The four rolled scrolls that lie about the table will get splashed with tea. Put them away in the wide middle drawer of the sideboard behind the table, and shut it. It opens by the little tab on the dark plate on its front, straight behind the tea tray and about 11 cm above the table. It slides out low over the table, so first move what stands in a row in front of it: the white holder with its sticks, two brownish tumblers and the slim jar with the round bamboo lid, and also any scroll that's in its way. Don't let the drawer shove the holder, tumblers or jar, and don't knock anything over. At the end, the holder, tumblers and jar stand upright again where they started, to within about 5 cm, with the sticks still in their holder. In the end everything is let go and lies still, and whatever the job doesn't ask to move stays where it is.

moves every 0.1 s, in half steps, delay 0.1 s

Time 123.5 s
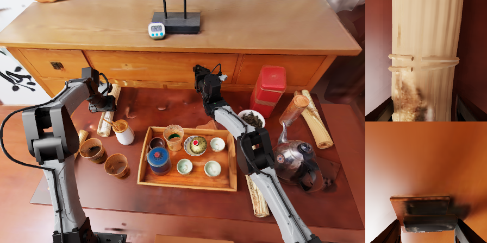C556 R517650428476502597500600497047 L411676390500594533600500500052

R508504502 L500506496
R510504501 L500506496
R510504503 L500506496
R510504503 L500506496
R508504502 L500506496
R508502502 L500506496
R508504502 L500506496
R508504502 L500506496
R508504502 L500506496
R510504503 L502506496
R510504503 L504486496
R508504502 L504466496500504500490
R508504502 L504436496504506500490
R508504502 L504406502510506501490
R510504503 L504406508514504501490
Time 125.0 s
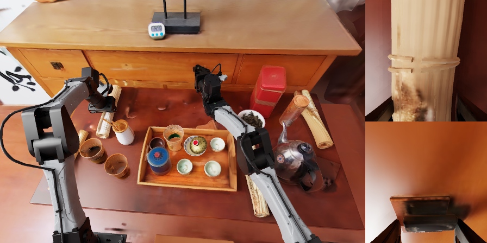C556 R517650428476502597500600497047 L412675387501596528600500497052

R508504500 L507380510522508503490
R508502496 L509356512528510503490
R510504491 L510334507532514504490
R512502493498502498486 L509354512530510502490
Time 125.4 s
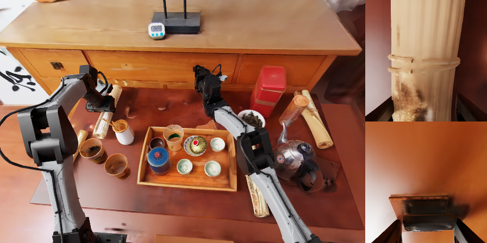C556 R517651428476501597500600499043 L413669385502596527600500492052

R510498493496502498486 L514362503530514504490
R510496491496504498493 L520370493526520505490
R509496490496504498493 L525360483528526507490
R512496491496504498493 L523378487526520505490
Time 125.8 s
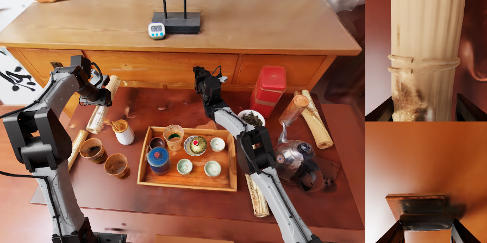C556 R517651427476501597499600499041 L414656384503594534599502484052

R509496484 L529380480524526507490
R509496478 L535386470520532509490
R509496478 L535398470518530509490
R508498470 L538390468523536511490
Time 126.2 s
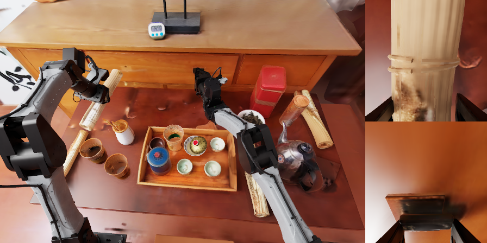C556 R516651424476501597499600499041 L417645381506592539595507470052

R506498460 L542386462525542511490
R505498444496500498490 L546388454523548513490
R505498434496498498490 L548388451525552515490
R504500420496494498490 L550398451523552515490
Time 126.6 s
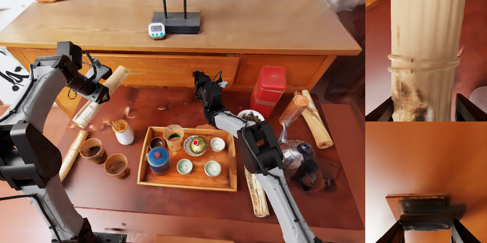C556 R516651417476501597499600499041 L422635376509590542586513451052

R504500414496492498490 L548408451523550515490
R505500434496492498490 L538424464521538511490
R503500432496490498490 L536428460521536511490
R498500420496488498490 L538430454521538513490
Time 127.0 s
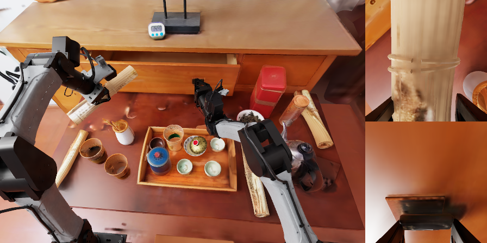C556 R515651406473500596499600500041 L427627370514589544571522433052

R500500430496490498490 L534434458518532509490
R500500428496488498490 L536428458520536509490
R498500420496486498490 L538430454523538511490
R500500430496488498490 L534440458520532509490
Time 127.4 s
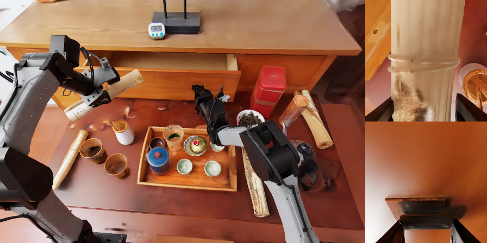C556 R514651396469500595499600499041 L432623365516588544556528422052

R501500442496490498490 L538436454522534509490
R500498452496490498490 L536438454522534509490
R502500456496492498490 L532442458520530509490
R504500468496494498490 L530442460520528507490
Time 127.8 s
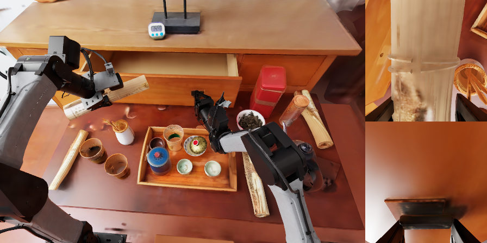C556 R513651389466500594500600499041 L436620360519587545542534416052

R505500478496494498490 L526448463518524505490
R507498482496494498490 L526452465516522505490
R505498482496494498490 L522454467516518503490
R505498482496494498490 L521456471516516501490
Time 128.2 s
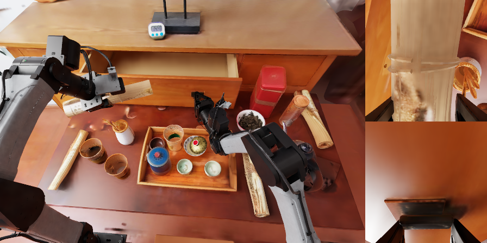C556 R513651387466501594500600499041 L439617356521586546527540413052

R505498482496494498490 L515458475514510499490
R503498480496494498490 L517458475514510499490
R503498480496494498490 L519458473514510499490
R505498482496494498490 L521456471516512501490
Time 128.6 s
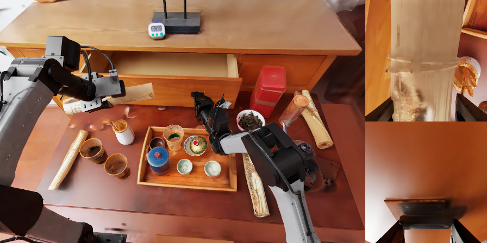C556 R513651387466501594500600499041 L440616354522586547521542412052

R505498482496494498490 L517458473514510499490
R505498482496494498521 L511460479514506497490
R503498480496494498522 L507464482512502495490
R505494484498496498514 L507466484510500495490
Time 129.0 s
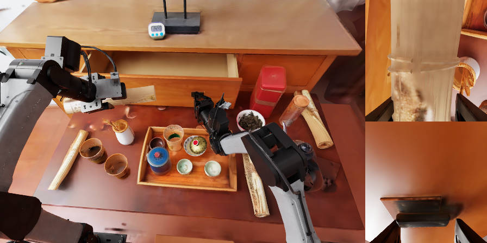C556 R513653386464502593500600497054 L442615352523585547515544412052

R506478492 L507464486512498495490
R508470496 L507462486512498495490
R510470497 L507464486512498495490
R510470497 L507462486512498495490
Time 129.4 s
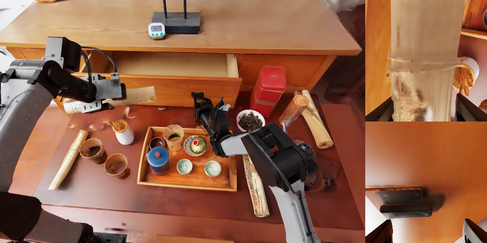C556 R512655385462505592501600495061 L442615352523585547515544412052

R510470497 L507462486512498495490
R510468497504504502500 L507462486512498495490
R510470497504504502500 L507462486512498495490
R510468497504504502500 L507462486512498495490
R510468499506504502500 L505466488510498495490
R510468499506504502500 L504480494506498496490
R512468499506504502500 L502494500
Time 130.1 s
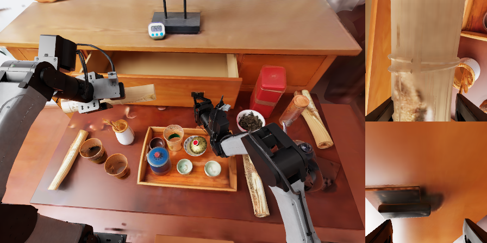C556 R512655385462505592502600495061 L443610350524583550515548414052

R512468499506504502500 L502502504
R510468499506504502500 L502502504
R510468497506504502500 L502502504
R510468499506504502500 L502502504
R512466499506504502500 L502502504
R512468499506504502500 L502502504
R510468497506504502500
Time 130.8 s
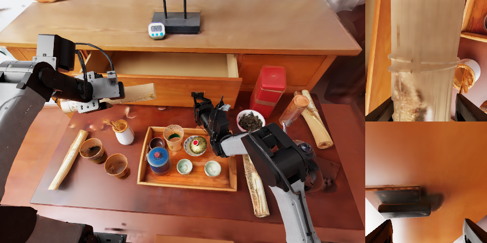C556 R512655385462505592502600495061 L443610350525582551515549414052

R510466497506504502500
R510468499506504502500
R512468499506504502500
R510468499506504502500
R510468499506504502500
R510468497506504502500
R510468499506504502500
R512468499506504502500
R512466499506504502500
R510468499506504502500
R510468497506504502500
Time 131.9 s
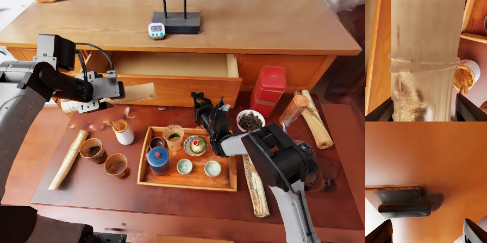C556 R512655385462505592502600495061 L443610350525582551516548414052

R510468497506504502500
R510468499506504502500
R512468499506504502500
R511458479504504502500
R508450460
R518428463492508498532
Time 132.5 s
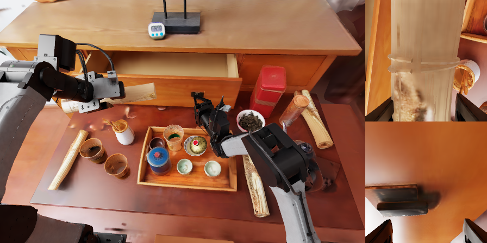C556 R513656384462506592502600494061 L443610350525583551516548414052

R523412473480510495532
R533394484474514493514
R540386492474518493500
R540388498474520493500
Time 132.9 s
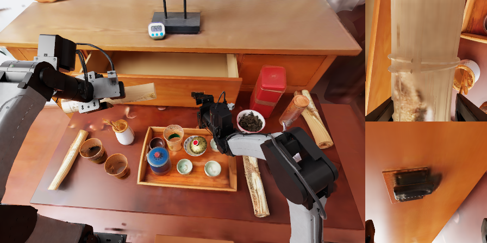C556 R515651377465530589511595472093 L443610350525583551516548414052

R536380506478520495500
R537376510478520495500
R541374512480520493500
R547384528480520493500
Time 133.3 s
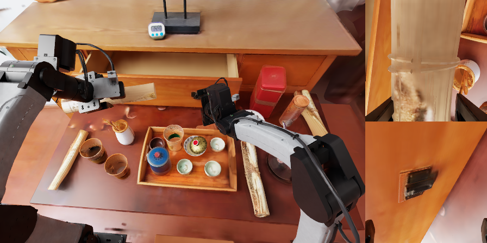C556 R518643373473557578518582446093 L443610350525583551516548414052

R556396543480522493500
R562430571480522495500
R563490587476522493500
R546524570482516495500
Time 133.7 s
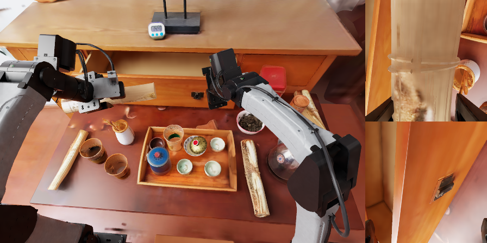C556 R525628378482571568517570431093 L443610350525583551516548414052

R533546552488510497500
R524550537492506498500
R522552529494506498500
R525566519492506496500
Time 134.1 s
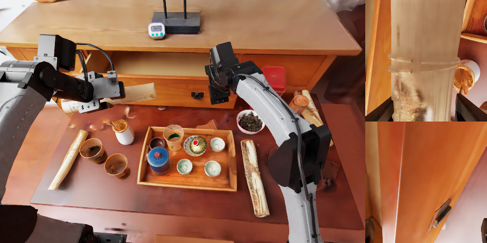C556 R528636385486578561516562423093 L443610350525583551516548414052

R522548495496506496500
R518536469496506496500
R519526443494504494500
R518520427490504493500
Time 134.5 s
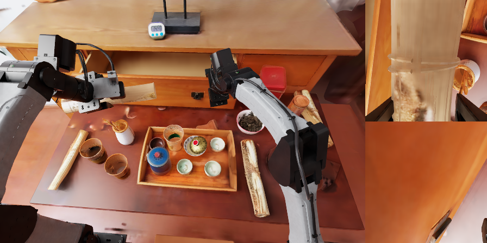C556 R528640386485577563513564425094 L443610350525583551516548414052

R520520423490506491500
R518522427492506492500
R518522429493506490500
R518522431493508490500
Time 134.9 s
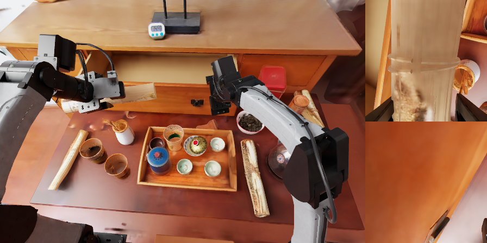C556 R528640377484578561514563423094 L443610350525583551516548414052

R519522449495508490500
R522522453495508490500
R522524457495508490500
R522524457493506488500
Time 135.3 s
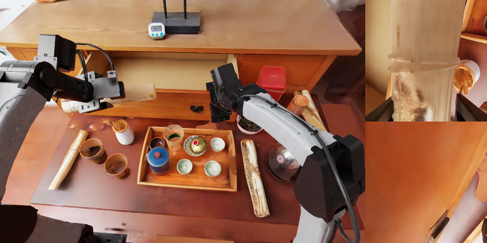C556 R527640369484578561513563423094 L443610350525583551516548414052

R522520459493506488500
R520520463495506490500
R520520465495506490500
R522522467495506490500
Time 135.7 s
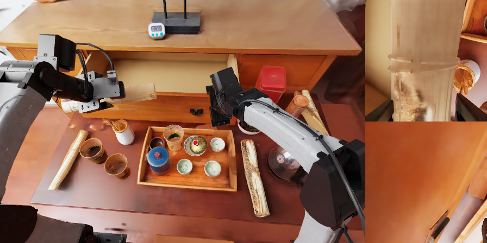C556 R527640364484578561513563423094 L443610350525582551516548414052

R522522469495506490500
R522522467495506490500
R523522473495506488500
R523520479493506488500
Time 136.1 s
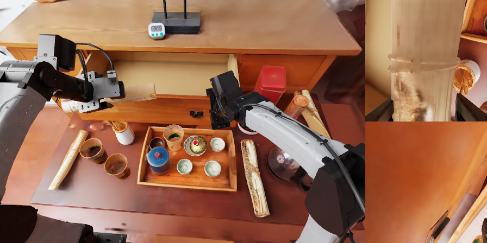C556 R527640361484577561513563423094 L443610350525582551516548414052

R523520483495506488500
R521520485495506490500
R523520485495506490500
R523520485493506490500
R523520485493506490500
R521520485495506490500
R521520485495506490500
R523520485495506490500
R523520485495506488500
R523520485495506488500
R523520485495506488500
R523520485495506490500
R523520485495506490500
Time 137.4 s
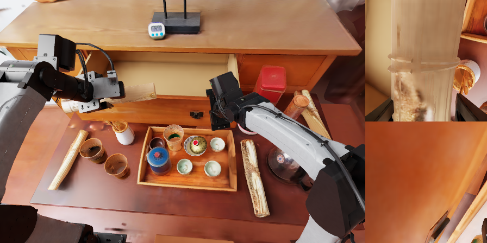C556 R527640361484577561513563423094 L443610351525582551516548414052

R521520485493504490500
R521520489495504490500
R521520489496504492500
R521520489496504492500 L503502518500502502490
R519520489493504490500 L508502536
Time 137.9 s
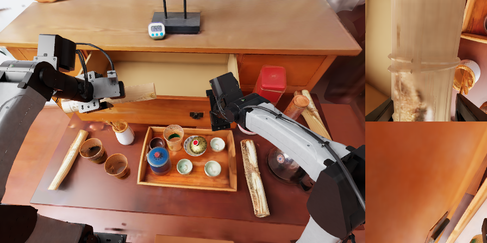C556 R527640360485578561513563423094 L443610351525582551516548414052

R519520489493504490500 L513508557502504504490
R520520491496504492500 L516514571502504506490
R520520491496504492500 L514514579502506508490
R520520491495504490500 L512516581502506508490
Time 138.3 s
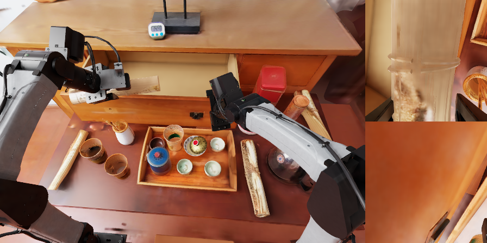C556 R527640360485578561513563423094 L446611361526582551514549414052

R520520491496504492500 L508516574503504510490
R520520491496504492500 L510522570501504510490
R520520491495504490500 L510524570501504510490
R520520491494504492500 L510530574501504510490
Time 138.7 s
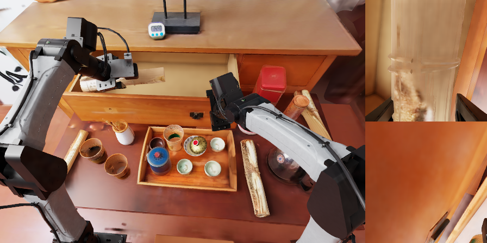C556 R527640360485578561513563423094 L449613375526581552511551415052

R520520491496504492500 L503526550500504508490
R520520491496504492500 L502534546500502508490
R519520489495504490500 L505538550502502506490
R519520489496504492500 L509546564502502506490
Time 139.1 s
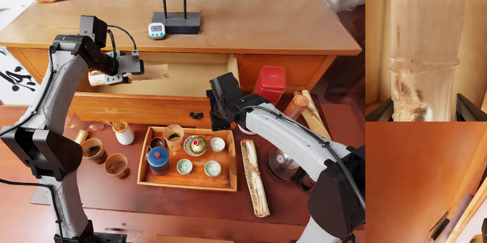C556 R527640360485578561513563423094 L451617384526581552509551415052

R520520491496504492500 L506544546500502506490
R520520491494504492500 L504554540498502506490
R520520491496504492500 L506554542
R518518491496504492500 L509562552504502504490
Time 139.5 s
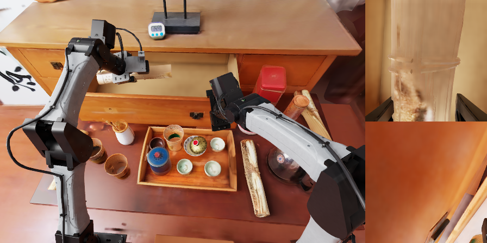C556 R527640360485578561513563423094 L454625394527581553508553415052

R519520489494504492500 L504556534
R520520491496504492500 L503566526
R520518491496504492500 L503578526496502502490
R517520489496504492500 L506602532494502502490
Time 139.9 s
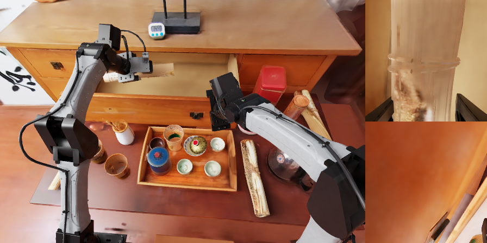C556 R527640360485578561513563423094 L455630402528577558509558419052

R519520489496504492500 L503600514488502503490
R520520491494504492500 L505604512486502503490
R520520491494504492500 L507594516492502500490
R518520491496504492500 L507592518494502500490
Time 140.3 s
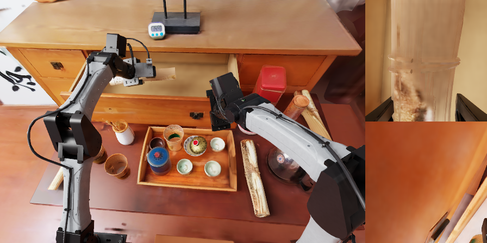C556 R527640360485578561513563423094 L456640407528576558509558419052

R518518491496504492500 L507598510488502501490
R520520491496504492500 L504592506488502501490
R520520491496504492500 L504580508490502501490
R520520491496504492500 L502556502492502500490
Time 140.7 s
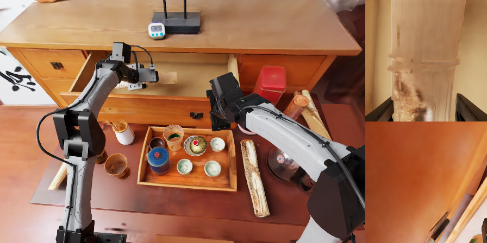C556 R527640360485578561513563423094 L457651411528576558508558419052

R520520491496504492500 L502546500492500500490
R517520489496504492500 L502536506
R516520491494504492500 L502530508
R516518491494504492500 L503528510
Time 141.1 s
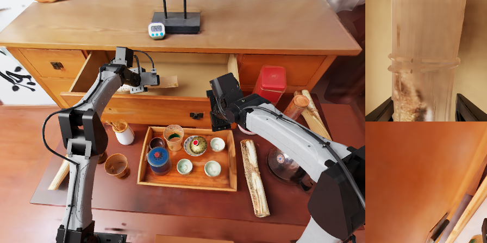C556 R527641360485578561513563423094 L457657412528578556508556417052

R516518493496504492500 L502520506
R516518493496504492500 L502518506
R516518493496504492500 L502518506
R516518493496504492500 L502522508
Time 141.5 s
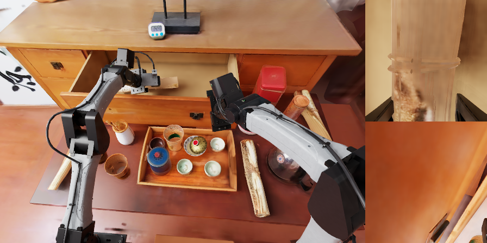C556 R528641360485578561513563423094 L458659413528578556508556417052

R516518493496504494500 L500524506
R516518493496504494500 L500520502
R514518493494504494500 L500516498
R514518491494502494500 L500512496498500500523
